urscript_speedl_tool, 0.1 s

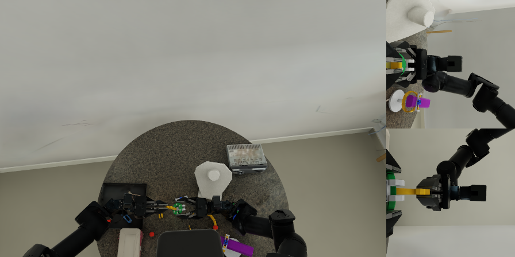R -54 1202 263, -99 -13 -5, -5 0 100, 49. L -111 1162 260, 99 15 4, 4 0 -100, 9. Camera 1388, 1 88 48, 100 -1 0

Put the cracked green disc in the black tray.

speedl(in_tool([0.003, 0.000, 0.001, 0.02, -0.02, 0.00]), a=5) # right
rq_move(223) # right
speedl(in_tool([0.000, 0.000, 0.000, 0.00, 0.00, 0.00]), a=5) # left
rq_move(255) # left
